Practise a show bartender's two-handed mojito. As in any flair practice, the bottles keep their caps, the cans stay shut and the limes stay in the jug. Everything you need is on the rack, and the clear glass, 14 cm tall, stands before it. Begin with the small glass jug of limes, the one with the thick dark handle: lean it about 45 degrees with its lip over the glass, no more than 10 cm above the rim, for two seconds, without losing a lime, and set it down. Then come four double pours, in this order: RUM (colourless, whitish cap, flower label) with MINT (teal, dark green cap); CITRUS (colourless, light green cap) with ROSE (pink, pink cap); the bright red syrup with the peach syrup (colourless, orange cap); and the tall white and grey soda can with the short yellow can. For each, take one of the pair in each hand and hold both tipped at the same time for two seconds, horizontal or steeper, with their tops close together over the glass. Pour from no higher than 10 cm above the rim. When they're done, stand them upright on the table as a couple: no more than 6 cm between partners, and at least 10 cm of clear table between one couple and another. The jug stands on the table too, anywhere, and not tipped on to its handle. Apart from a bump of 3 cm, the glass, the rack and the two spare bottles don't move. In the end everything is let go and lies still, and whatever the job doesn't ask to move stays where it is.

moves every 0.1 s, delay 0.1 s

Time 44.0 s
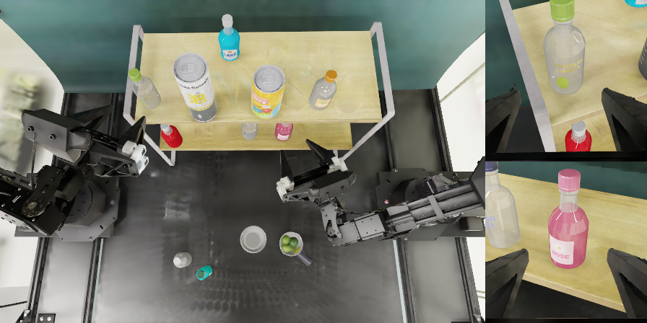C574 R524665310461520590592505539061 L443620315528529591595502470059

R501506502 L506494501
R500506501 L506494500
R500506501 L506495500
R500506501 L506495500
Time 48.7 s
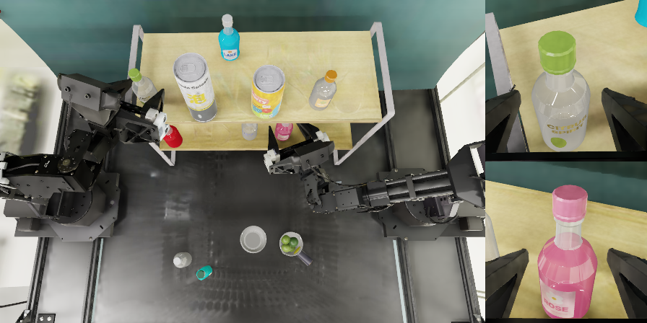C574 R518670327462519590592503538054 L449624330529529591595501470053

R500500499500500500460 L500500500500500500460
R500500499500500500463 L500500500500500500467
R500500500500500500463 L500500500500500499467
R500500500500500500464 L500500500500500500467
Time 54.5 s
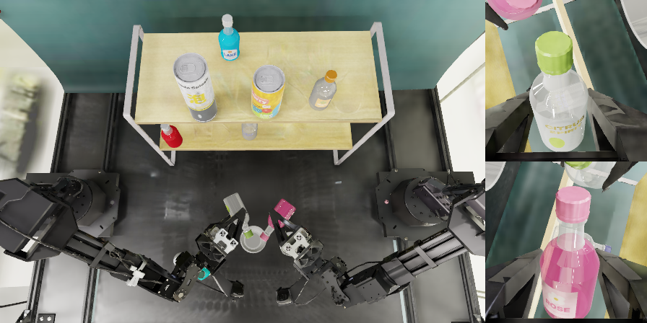C574 R514675272438518576474404501037 L498673273570513571473596510035

L500497500
hold
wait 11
R504500502497500503490 L503494504496500499490
R507501504495501505490 L506488507493500497490
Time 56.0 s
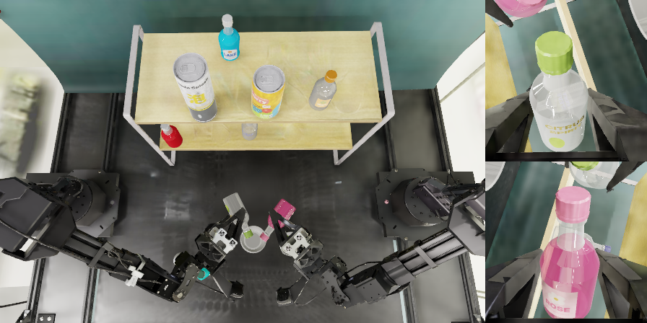C574 R514675272438518576474403502037 L498672273570513570474596509035

R513503505492501509490 L512483512488500493490
R516505506490501511490 L517481518485500491490
R520506509489501513490 L523484521482499489490
R523507509487501514490 L527488522481500488490
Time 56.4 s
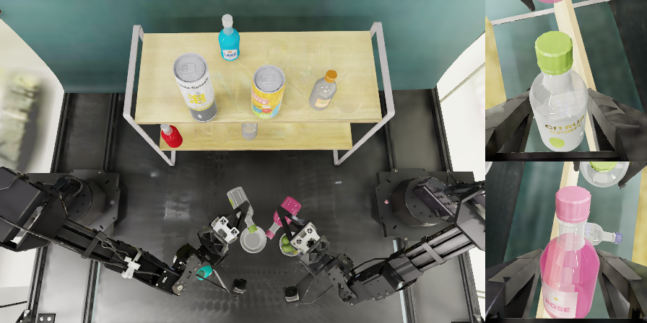C574 R518675274437519575487402514037 L502667277572517568481598495035

R524508510486501514490 L531494523481499487490
R525509511487501514490 L533497523481500487490
R525512511486501514490 L535501523481500487490
R526513510486501515490 L536508523481500487490
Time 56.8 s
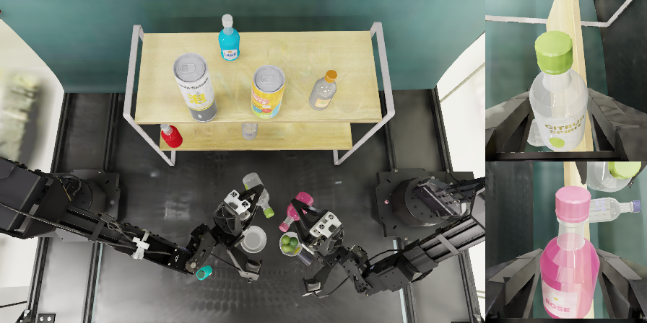C574 R525676277434520572506406532037 L510664286574520564498596472035

R525514510486501515490 L535516522482500488490
R525516510486501514490 L534519521482500489490
R524517510486501514490 L532522519482500490490
R523518510486501513490 L530524517482500490490
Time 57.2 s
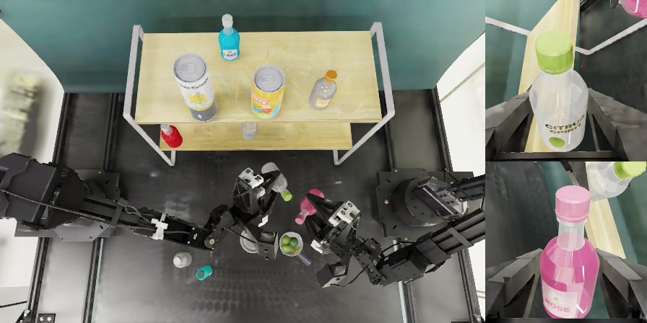C574 R533680279431521569526418551037 L520667294578521559515585450035

R521519510486501513490 L526528513482500490490
R519520510487501513490 L522531510482500490490
R516522510487501513490 L517533506482499490490
R513523511487501512490 L513534504482499490490
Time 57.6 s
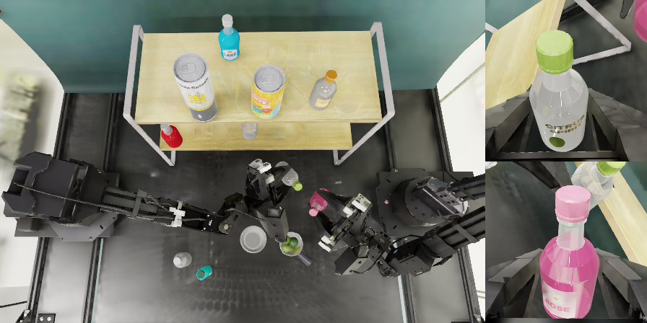C574 R539684282428521566542437566037 L527676298581523554527567431035

R510525512487501511490 L509532502482499490490
R507526511487501512490 L506533503482498491490
R505527513487501511490 L501537505482498494490
R504526514487502511490 L498536506482499495490
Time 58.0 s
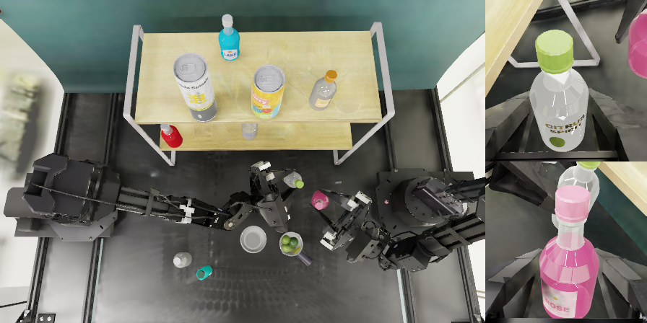C574 R540690283424520561552463577037 L530684299584522550538543418035

R503526515487503510490 L496536507482498495490
R502526514488503510490 L495536507483497495490
R502526514489502508490 L496535507485497496490
R503526514491503507490 L497533507486496497490
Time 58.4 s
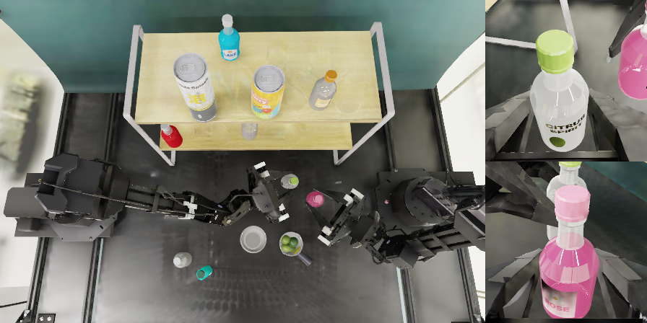C574 R539696285421519558557490581037 L530694300585524547544516412035

R503525515493503505490 L497529509489496499490
R501523514495503504490 L497525510491497500490
R503516513 L497518508495498501490
R504514510 L497519507
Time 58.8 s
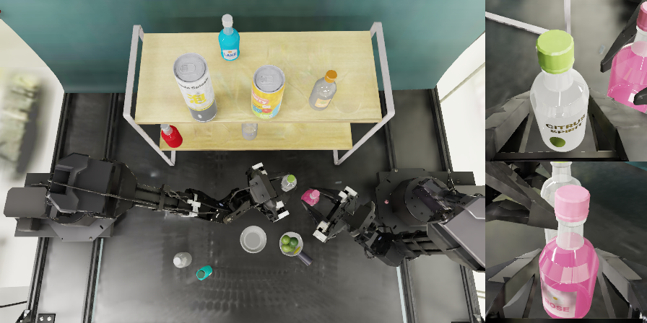C574 R537703288420519557559505581037 L529700301585526546547500412035

R505515507502501498490 L497521505
R505513507502502498490 L497520505501500503490
R505512507503502497490 L497518506
R506512508503502497490 L496519506501499503490
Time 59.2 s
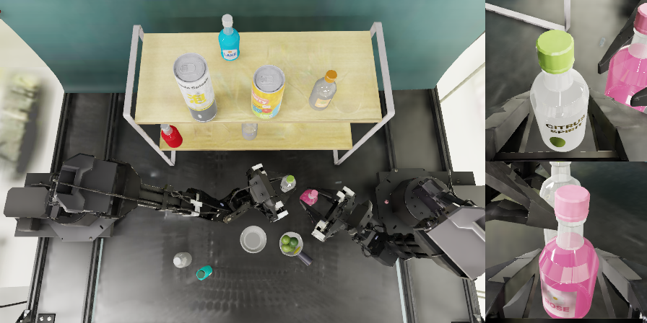C574 R537707288420519556558506581037 L529704301585527545547499412035

R506512508503502498490 L496519507501499503490
R506511508502503498490 L497517507
R506510508502503498490 L497518507
R506508509502503498490 L497515506
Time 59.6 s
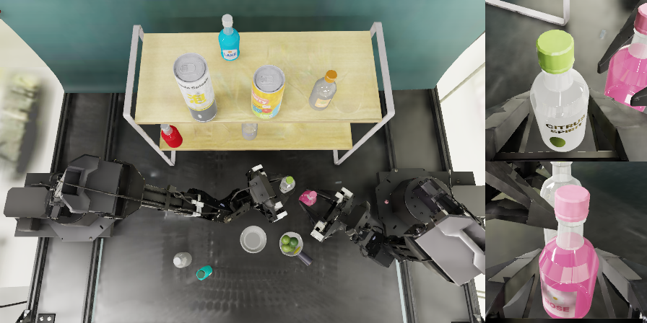C574 R537709288420519556558506581037 L529707301585528545547499412035

R506506508503502498490 L498511506
R506504508503502498490 L497509507
R506503508503502497490 L498509506
R507503509502503497490 L497509506
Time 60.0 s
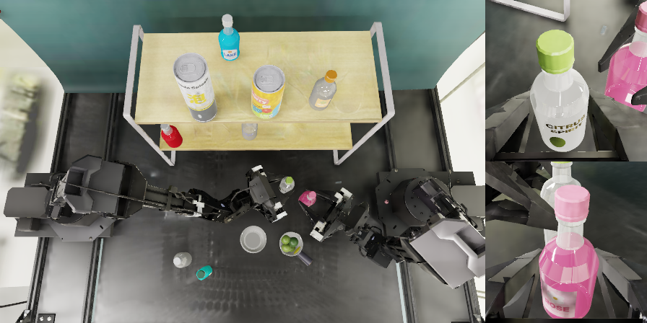C574 R537710288419519556558506581037 L529708301585528545547499412035

R507503509502503498490 L498508507
R506503507502502498490 L498506505
R504502504 L499504503
R504501504 L499502501
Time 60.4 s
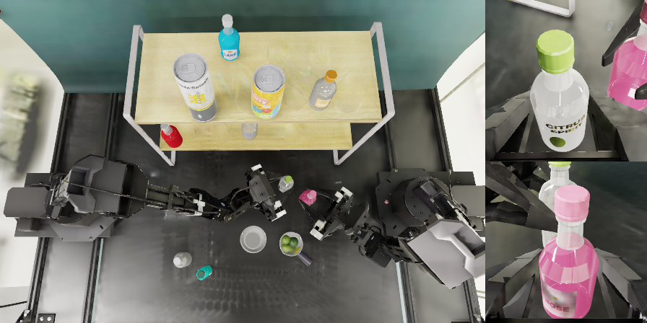C574 R537711289420519558559505580037 L529710302584529545548500412035

R502500503
R502500502
hold
hold
